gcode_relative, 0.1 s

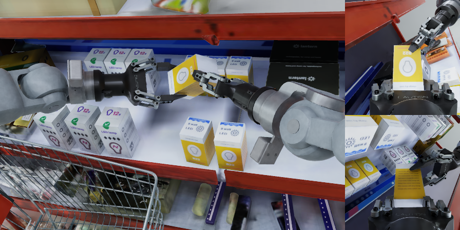R 610 -27 217, 68 72 -14, -50 59 64, 54. L 616 26 193, 35 -90 -26, -85 -19 -50, 66. Camera -3 -188 705, 68 28 -68, 20 -96 -20

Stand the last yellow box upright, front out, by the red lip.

T1 G91 G1 X0.0 Y0.0 Z0.0 A0.0 B0.0 C0.0 S50.4
T2 G91 G1 X0.0 Y0.0 Z0.0 A0.2 B0.3 C0.0 S59.1
